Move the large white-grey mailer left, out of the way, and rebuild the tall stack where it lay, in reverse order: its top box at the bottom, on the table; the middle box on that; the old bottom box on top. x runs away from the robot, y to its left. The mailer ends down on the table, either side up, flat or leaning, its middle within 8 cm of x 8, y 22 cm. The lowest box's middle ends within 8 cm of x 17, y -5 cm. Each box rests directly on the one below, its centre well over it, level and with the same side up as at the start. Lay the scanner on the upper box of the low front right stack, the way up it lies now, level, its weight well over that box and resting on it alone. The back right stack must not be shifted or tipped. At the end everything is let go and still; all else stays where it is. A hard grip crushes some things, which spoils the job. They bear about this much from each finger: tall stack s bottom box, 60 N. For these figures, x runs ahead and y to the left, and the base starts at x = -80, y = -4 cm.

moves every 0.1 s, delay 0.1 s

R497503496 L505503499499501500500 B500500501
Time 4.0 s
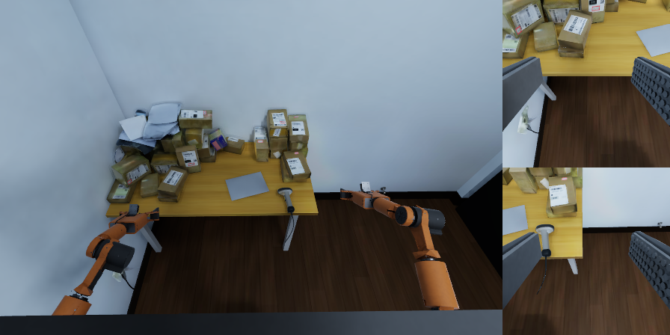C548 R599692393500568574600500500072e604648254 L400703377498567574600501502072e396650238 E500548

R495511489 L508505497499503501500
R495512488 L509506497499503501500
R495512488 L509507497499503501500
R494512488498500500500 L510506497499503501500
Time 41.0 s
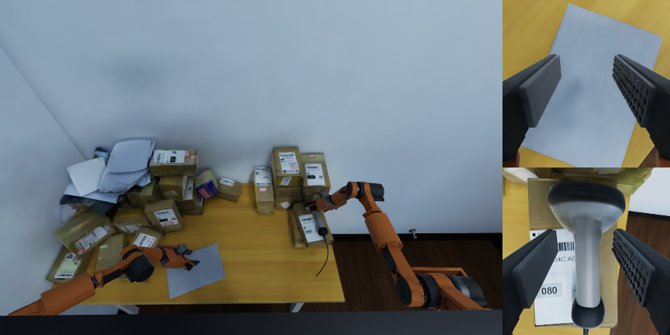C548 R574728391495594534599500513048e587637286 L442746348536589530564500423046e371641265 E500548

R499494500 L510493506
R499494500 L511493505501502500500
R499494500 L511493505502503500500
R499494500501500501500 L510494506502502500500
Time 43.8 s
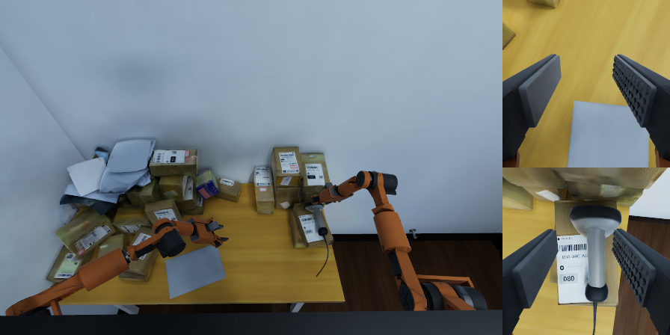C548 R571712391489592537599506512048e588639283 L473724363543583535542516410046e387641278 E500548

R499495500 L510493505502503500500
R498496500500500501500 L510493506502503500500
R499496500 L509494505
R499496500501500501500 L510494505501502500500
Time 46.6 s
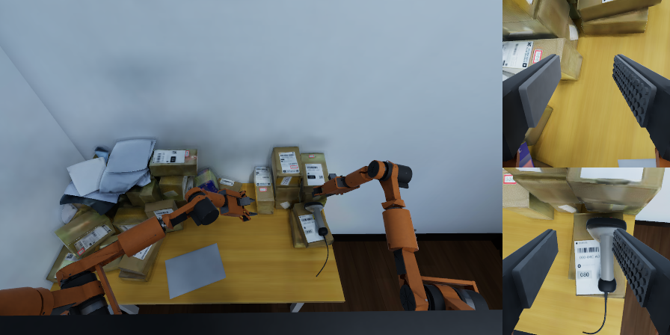C548 R568697390482590539598514512048e588639282 L503702380551577537516533407046e407634293 E500548

R499496500 L510493505
R499495500501500501500 L511493506502502500500e510497504
R499495500 L511493506502503500500
R499496500 L510493505501503500500
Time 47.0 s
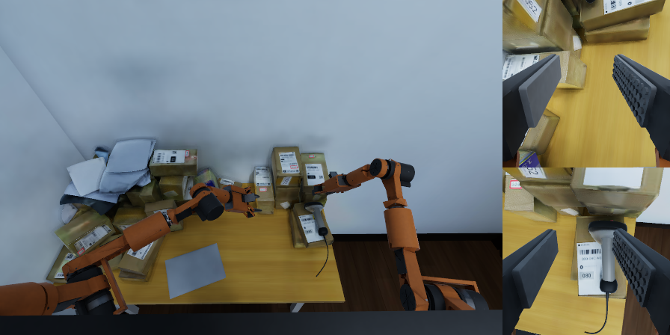C548 R568694391481590540598515513048e589639283 L508699382553577537513536408046e410632295 E500548

R499496500500501501500 L509493505502503500500
R499496500 L509494505
R499496500 L508495504501502500500
R499498500 L506496503
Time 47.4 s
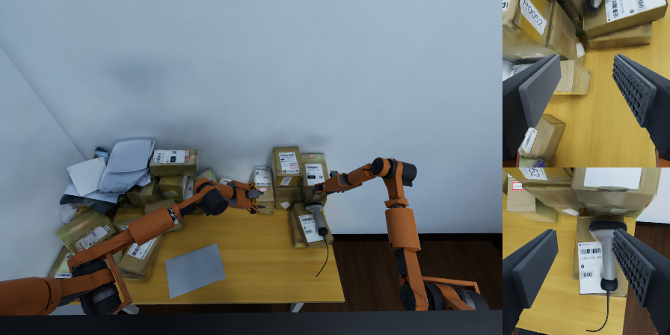C548 R568692390481590540598516512048e589639282 L512697384554576537509538408046e413630298 E500548

R499498500500500501500 L505497503501501500500
R499497500 L506497503
R499498500 L506497503501501501500
R499498501 L505497503501502500500
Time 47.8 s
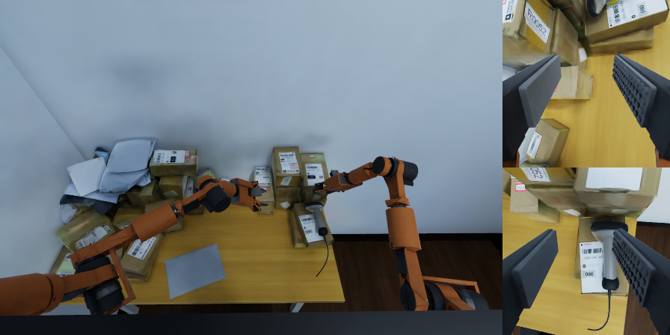C548 R568691390480589540598517512048e589639283 L514695385555575537508539408046e415629300 E500548

R500498501 L504497502
R500498500501500501500 L504497502501501500500
L504498502
R499499500 L503498502
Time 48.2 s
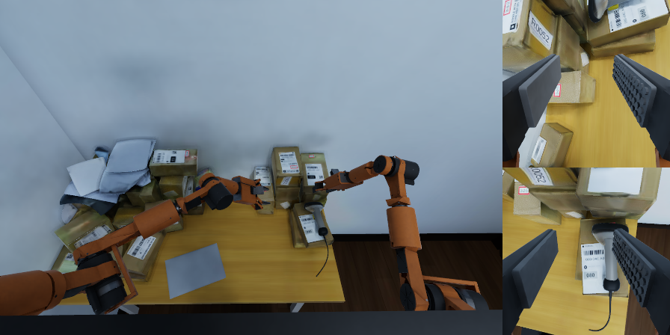C548 R567690391479589541598518512048e589639283 L516694386555575537506540409046e416627301 E500548

L503498502501501500500
R500499500 L503498502
R500498500 L503499501
R499499500 L504498501501501500500
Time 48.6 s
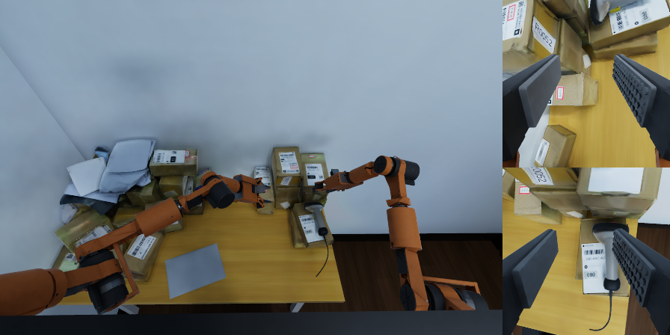C548 R567690390479589541598518512048e589639283 L518692387556574537505541409046e417626302 E500548

R499499500 L504498502
R500499500 L503499502500501501500
R500499500 L503498502
R499499500500500501500 L503498502501501500500
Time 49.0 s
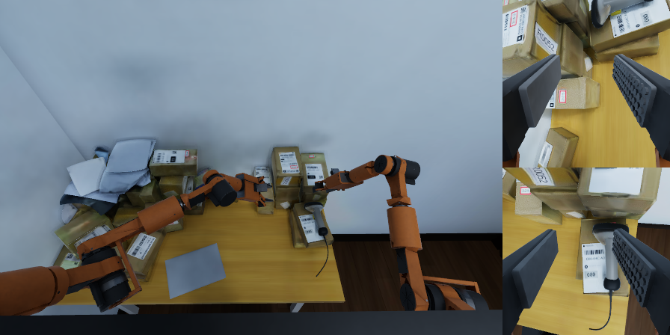C548 R567689390479589541598518512048e589639283 L519691388556574537504542409046e418625303 E500548

hold
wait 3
B505499500
B510498500
B515498500
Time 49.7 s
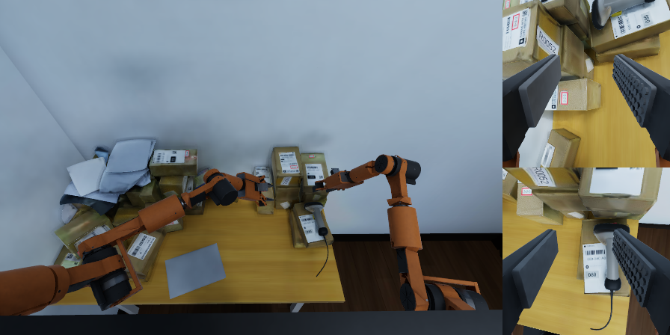C548 R567689390478589541598518512048e589639283 L520691388556574537503543410046e419625303 E500548

B518498500
B519498500
B519498500
B519498500
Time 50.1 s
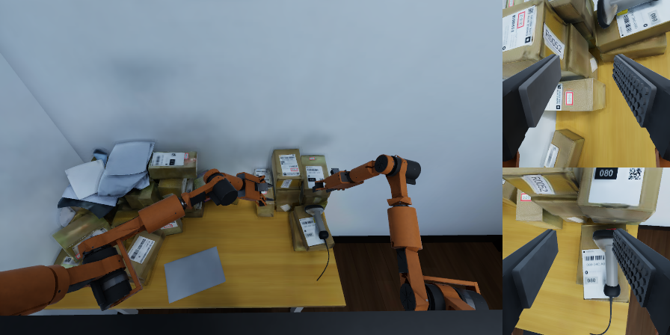C548 R571690391477589540597518516048e597640285 L524692388554574539506543410046e426626299 E500548

B519498500
B519498500
B519498499
B519498499
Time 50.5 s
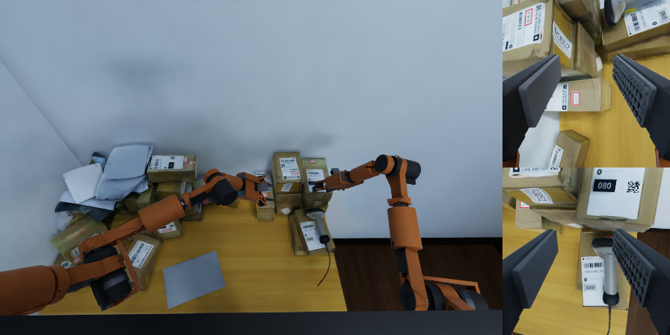C549 R570691390478589541597518513048e593641282 L523693387556574537504543410046e422627301 E500548

B519498500
B519498500
B519497499
B519497499
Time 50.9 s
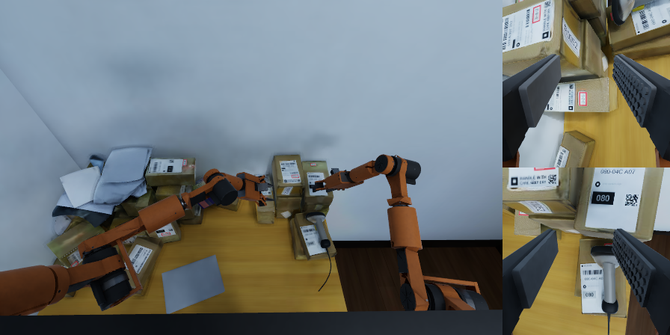C548 R569687386478589541597518513048e591637278 L522689383556574537503543410046e421623297 E500548

B519497500
B519498500
B519498500
B519498500
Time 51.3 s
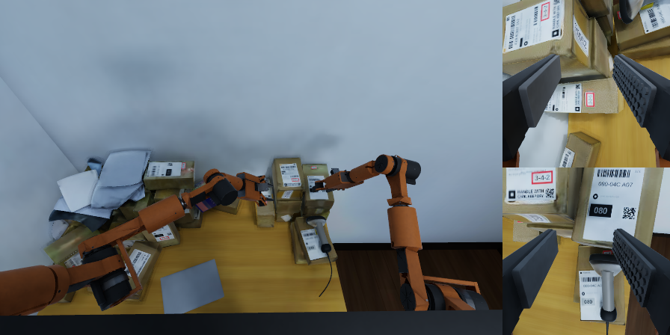C549 R567688388478589541598518512048e589639280 L520691386556574537503543410046e419625301 E500548

B519498499
B519498499
B519498500
B519498500
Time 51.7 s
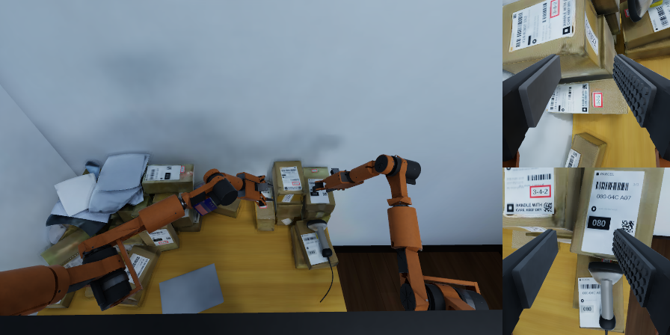C548 R566689390478589540597519514048e589639283 L519691388555574538504543410046e419625301 E500548

B519498500
B519498499
B519498499
B519497500
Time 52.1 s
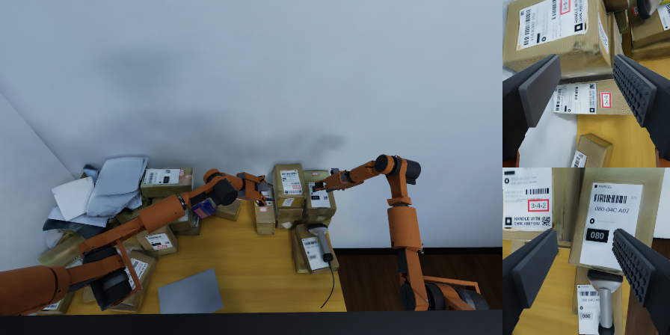C549 R567691387478589541597519512048e589641280 L520693385556574537503543410046e419627299 E500548

B519497500
B519497500
B519498500
B519498499
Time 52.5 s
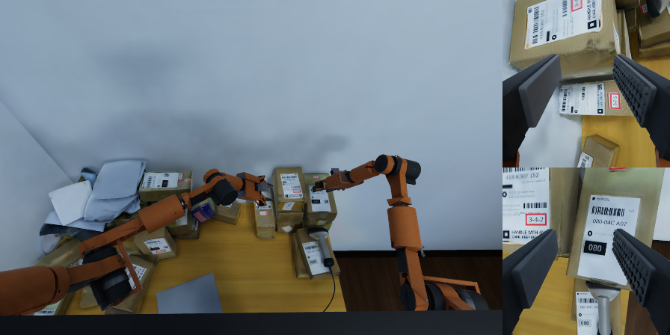C549 R564690387478589541597519513048e587640280 L517692385556574537504543410046e417626298 E500548

B519498499
B519498500
B519498500
B519498499
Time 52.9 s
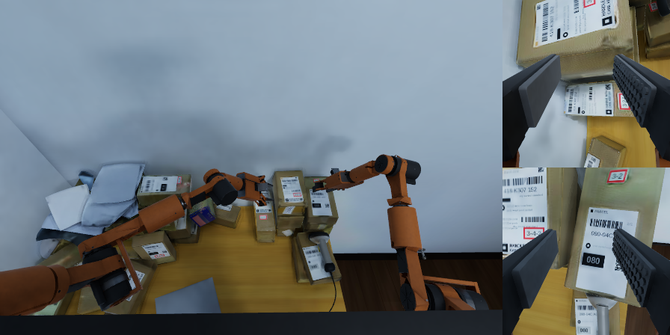C548 R568689395478589541597519512048e590640287 L521692392556574537503543410046e420626306 E500548

B519498499
B519498499
B515498499
B510498500
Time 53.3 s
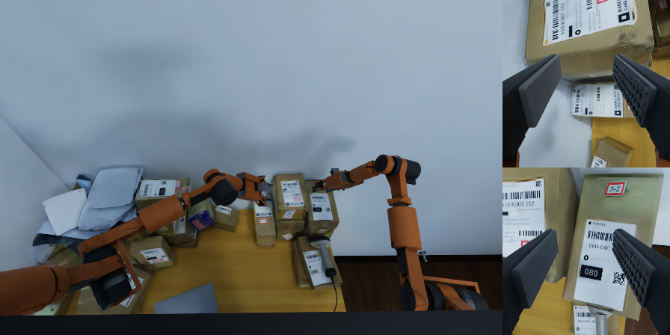C548 R565690391478589541597519512048e587640283 L518692388556574537503543410046e417626302 E500548

B505498500
hold
hold
hold
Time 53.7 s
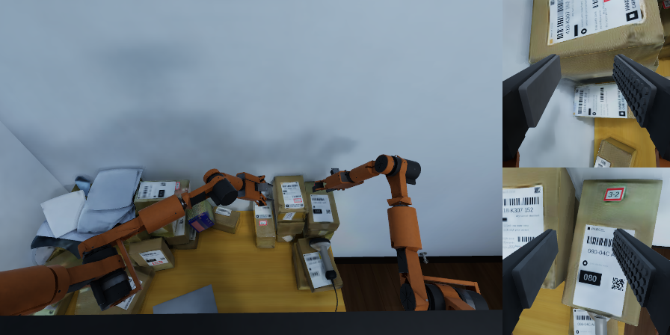C548 R567689390478589541597519513048e590639283 L520691388556574537503543410046e420625302 E500548

R498504502500501500460 L501504504
R496509505500501500460 L501508509
R496510506500501500463 L501508510500501499500
R496510505501501500483 L501509509
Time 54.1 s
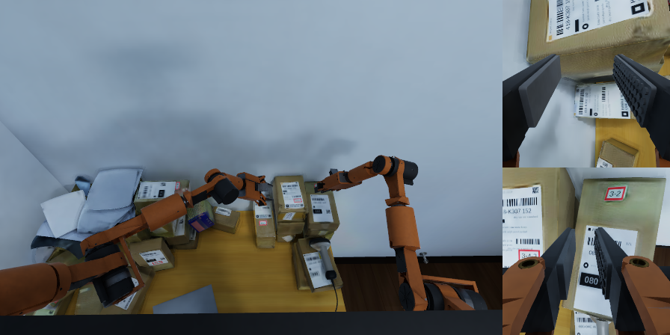C548 R567690391478589540597519512017e589639283 L521693390555574537503543410046e421624303 E500548

R495511505 L501510509
R495512504 L503510508499501500500
R494512503 L503510505
R494512501 L502510503
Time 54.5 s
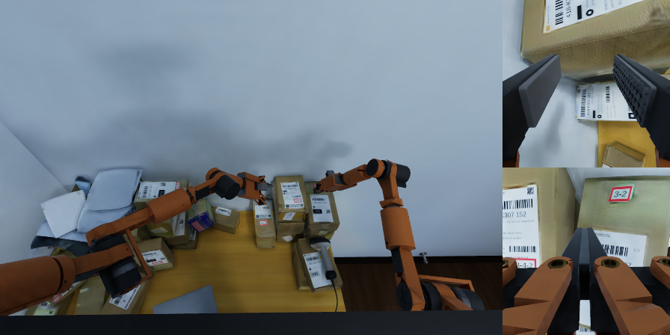C548 R565695393478588541598519511000e588639284 L521698394556574536501542409046e425620306 E500548

R494511501 L502510501
R495508501 L502508501
R496507500 L502507501
R496508500 L502506500
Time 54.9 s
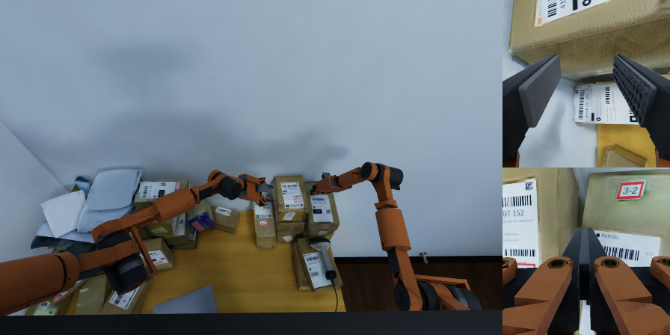C548 R562699394478588542598519511000e587639283 L522702394557574535501542409046e428618307 E500548

R495508500 L502506500
R495507500 L502506500
R496506500 L502506500
R498504500 L501504500
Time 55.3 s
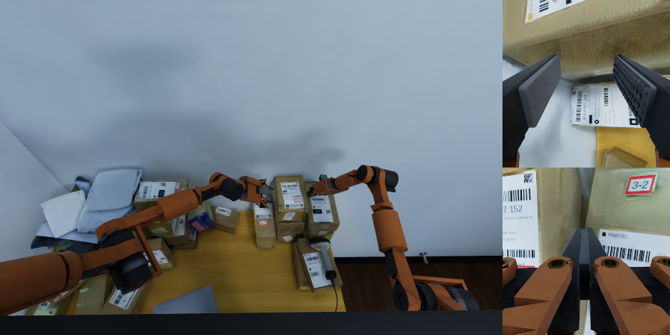C548 R561702394478588542598519511000e586639283 L522704394557574535501542409046e431617307 E500548

R497502500 L502501500
R496501500 L502501500
R495501499 L503501500
R495501500 L503501500
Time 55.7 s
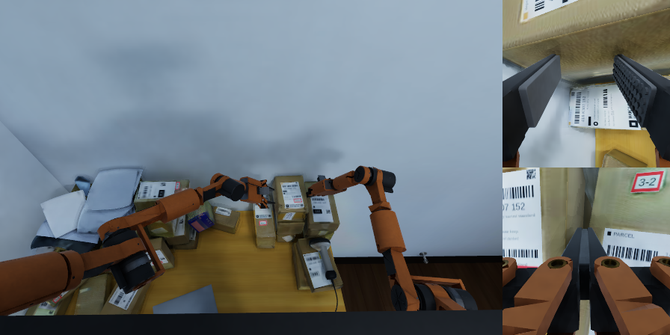C548 R559703394478588542598519511000e585639283 L523706394557574535502542409046e432616307 E500548

R497501500
R497501500 L501500501
R496501500 L502500500
R495500500 L503500500
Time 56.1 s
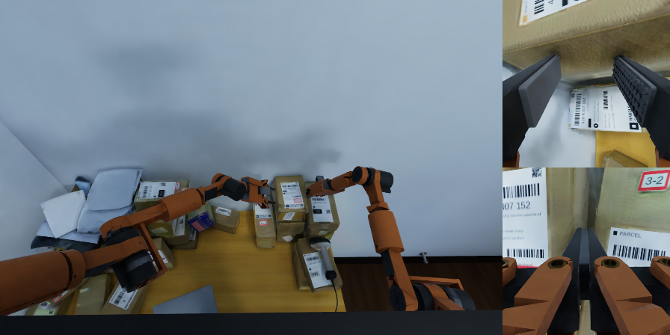C548 R558703394478588542598519511000e584639283 L524706394557574535502542409046e433615307 E500548

R495500500 L503501500
R495501500 L503500500
R496498500 L501497500
R496495499 L500495499
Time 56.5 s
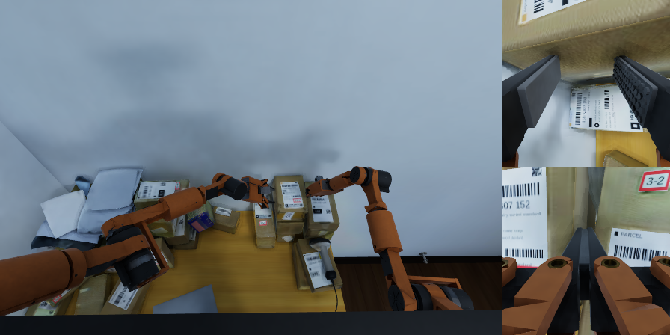C548 R557703394479589542598518511000e583639283 L524706395556575536502542409046e434614308 E500548

R497497499 L500497499
hold
R498500500 L502499500
R498500500 L502499500
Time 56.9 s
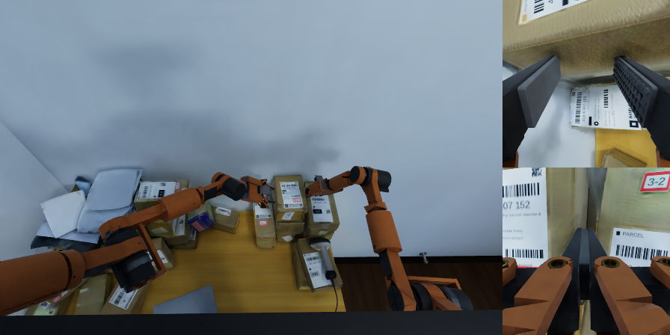C548 R557702394479589542598518510000e583639283 L523705395556575536502542409046e432616307 E500548

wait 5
L502499500
hold
hold
hold
R498497500 L501497499
R498494499 L501493499
R497491496 L500490497
R496489495 L499489494
R495489494 L498489493
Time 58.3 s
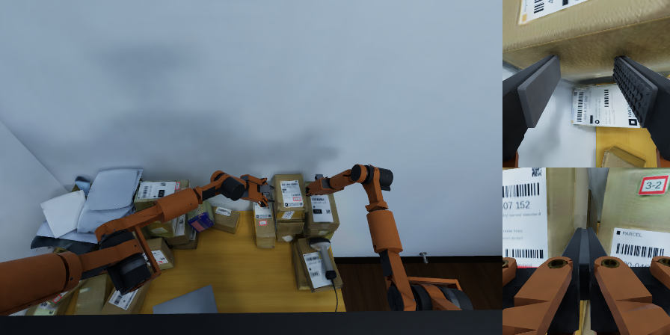C548 R556699393479588542598518510000e583639282 L523702394556575536502542409046e429618306 E500548

R493494491 L496493491
R492498489 L495498489
R492500488 L494500488
R492500487 L494499487
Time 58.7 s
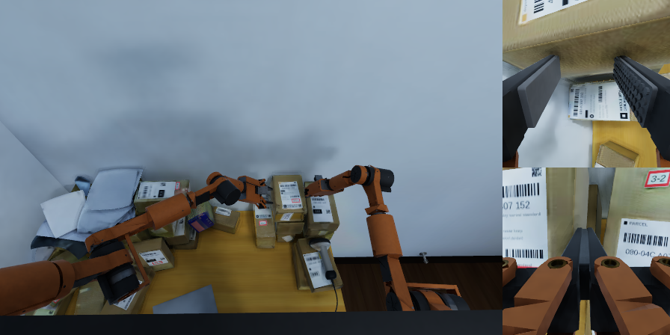C548 R554697389479588542598518510000e581641279 L521699390556575536502542409046e423623303 E500548

R492500489 L495499489
R492500489 L496500489
R492500488500501500500 L495500488
R491501488 L494500487
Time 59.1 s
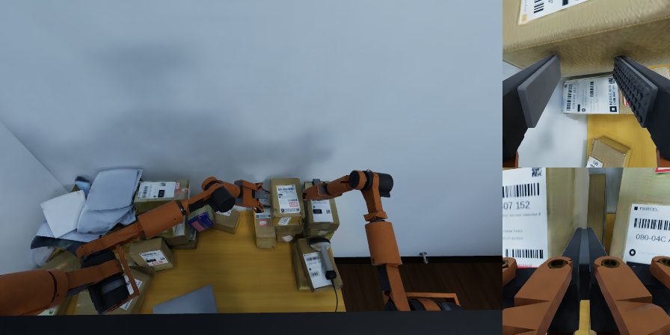C548 R551696384480589542598518510000e580642275 L518699385556575536502542409046e418627300 E500548

R491501488 L495500488
R492501487 L495500488
R492501487 L495500487e494513485
R491501488 L495500487e495513484
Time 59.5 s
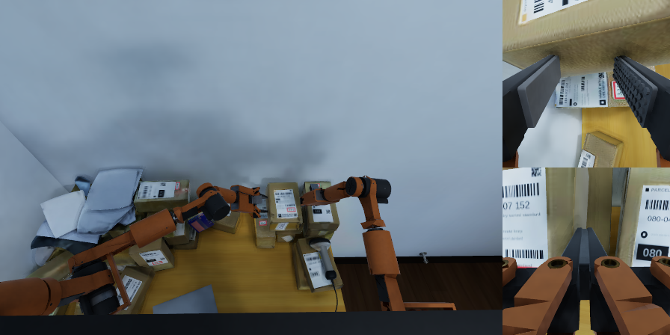C548 R548696379480589542598517510000e578644271 L515699380555575536501542409046e414631296 E500548

R493501491 L497500490
R493500491 L496500491
R492500489 L495499489
R491500488 L495500488
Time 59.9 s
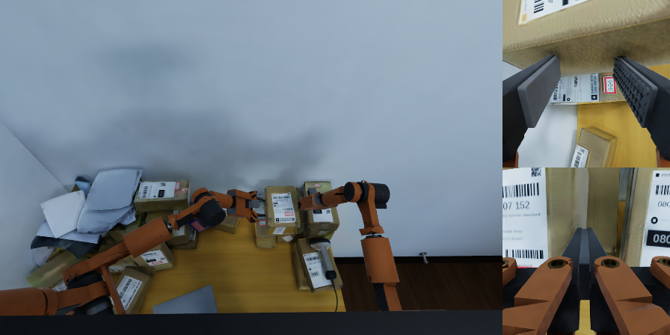C548 R546696374480589542598517510000e577645267 L512699375556575536501542409047e411635291 E500548

R491501487 L495500487
R492501487 L495500487e496511484
R492501487 L495500487e498511483
R491501488 L496500487
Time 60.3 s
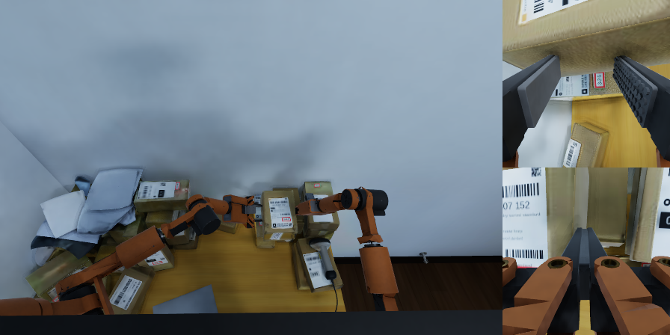C548 R543696369480589542598517510000e575646262 L509699370555575536501542409047e408639286 E500548

R492500489 L496500489
R492500489e504503493 L496500489
R492501488e504503492 L495499488
R492501488 L495500488
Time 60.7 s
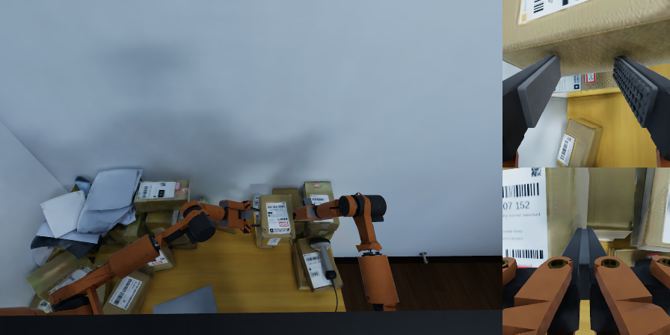C548 R540697364480589542598517509000e575647258 L507699365555575536501542409047e406641281 E500548

R491501488 L495500488e498508484
R491501487 L495500487e498509483
R491500487 L495500487
R491500487 L495500487
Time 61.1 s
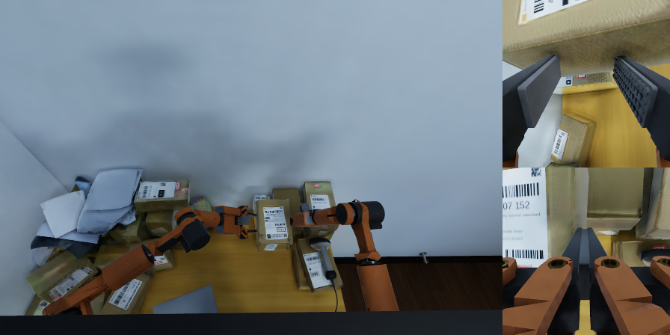C548 R538697359480589542598517509000e574648254 L504699360555575536501542409047e404644276 E500548

R492501489e504503494 L496500489
R493502489e505503494 L496500489
R492502488 L496501487
R491502488 L496502487e497506484
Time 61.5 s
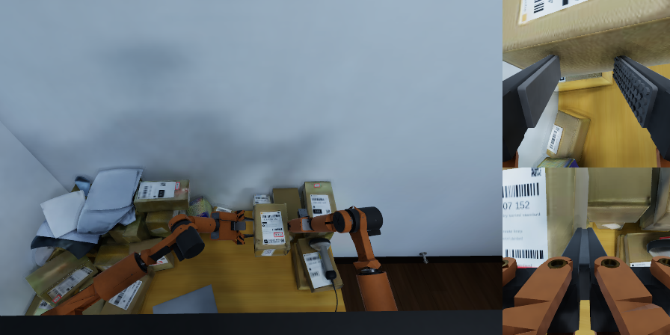C548 R535697354480589542598517509000e574649250 L501700355555575536501542409047e401646271 E500548

R491502488 L495502488e498506484
R492502488 L495501488
R492502488 L495501487
R491503488e505502492 L495502487
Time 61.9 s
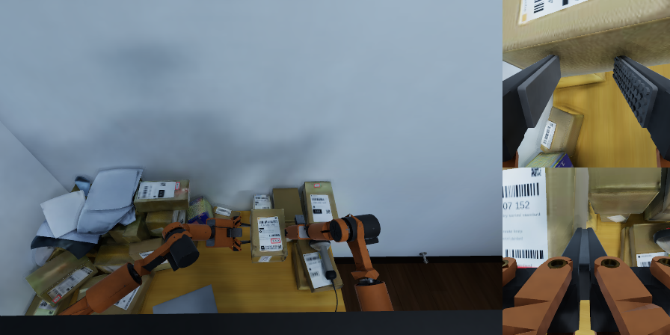C548 R532698349480589542598517509000e573649246 L498700350555575536501542409047e399648265 E500548

R493502491e506502496 L498501491
R495504492 L498503492
R493506490 L497506490
R492508489 L497507489
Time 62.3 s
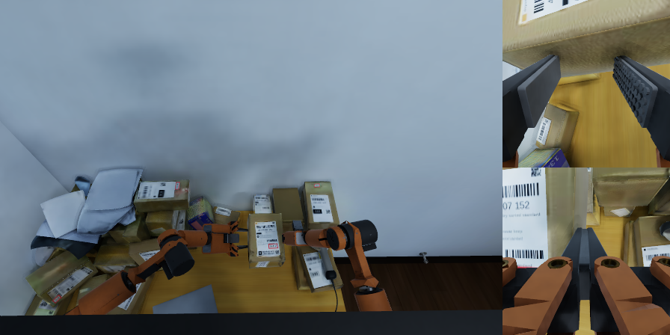C548 R530699345480589542598517509000e575650242 L496702346555575536501542409047e396649261 E500548

R493508490 L497507489
R493507489 L496507489
R492507489 L496506488e498504484
R493508489e506502493 L497506488e498504484
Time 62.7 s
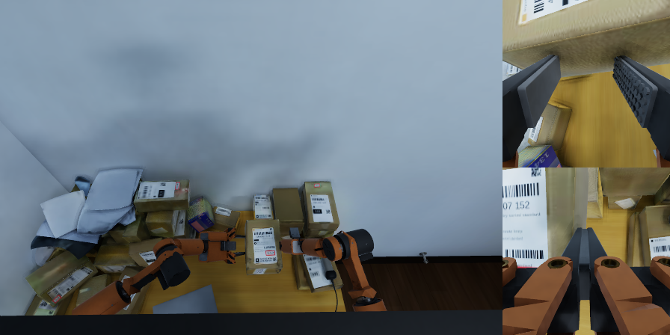C548 R527702340480589542598517509000e574650238 L494705341555575536501542409047e394649256 E500548

R495504494e507502498 L499504493
R496506495 L500505495
R495509493 L499508493
R494510491 L498510491
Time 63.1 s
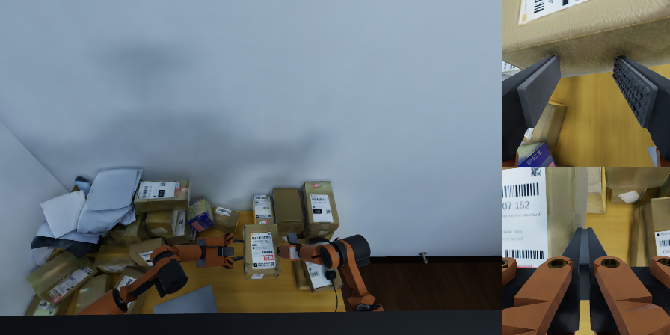C548 R526705337480589542598517509000e576650235 L492708338555575536501542409047e393650252 E500548

R493510491 L498510491
R494511492 L498510491
R494511492 L498509492
R494510491 L498509492
